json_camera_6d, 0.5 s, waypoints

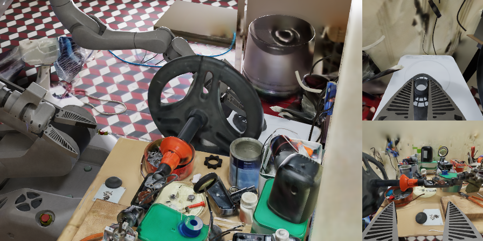R -278 54 1714, 88 47 4, -29 60 -74, 119. L 242 -32 2119, 77 63 10, -37 56 -74, 34. Camera 1230, 0 -80 -60
{"right": {"position": [-0.278, 0.054, 1.714], "rotation": [0.371, -0.643, -0.670, -0.292, 0.605, -0.741], "gripper": 0.119}, "left": {"position": [0.242, -0.032, 2.119], "rotation": [0.524, -0.536, -0.662, -0.365, 0.560, -0.743], "gripper": 0.034}}

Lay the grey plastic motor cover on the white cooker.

{"right": {"position": [-0.278, 0.054, 1.714], "rotation": [0.371, -0.643, -0.670, -0.292, 0.605, -0.741], "gripper": 0.119}, "left": {"position": [0.246, -0.011, 2.132], "rotation": [0.524, -0.537, -0.661, -0.365, 0.559, -0.744], "gripper": 0.027}}
